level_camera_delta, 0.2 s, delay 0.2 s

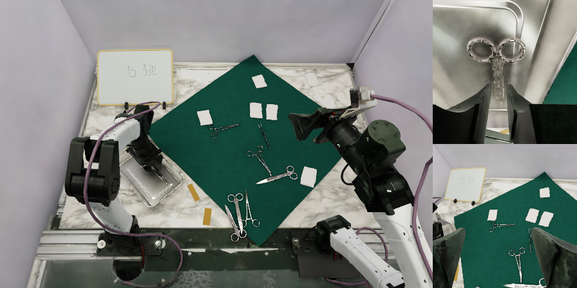R 235 583 421, -41 6 91, 88 28 38, 88. L -210 924 424, -1 100 -1, 72 1 70, 23. Camera 946, 1 87 49, 100 -1 0

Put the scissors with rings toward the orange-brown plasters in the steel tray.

R500500500 L499504493499501499505
